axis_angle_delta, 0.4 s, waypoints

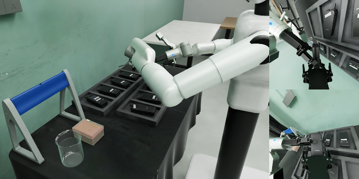R 525 -73 185, 79 54 -31, 34 -79 -52, 67. L 554 -55 194, 34 -78 -52, 19 60 -78, 27. Camera 46 928 650, 41 -76 -50, -88 -47 0

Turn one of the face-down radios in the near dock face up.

right position: -2.4 -3.0 2.7; rotation: -0.90 0.23 -0.37 0.4; gripper: 7.1
left position: -0.1 -0.2 0.1; rotation: -0.34 0.82 0.46 6.2; gripper: 1.4
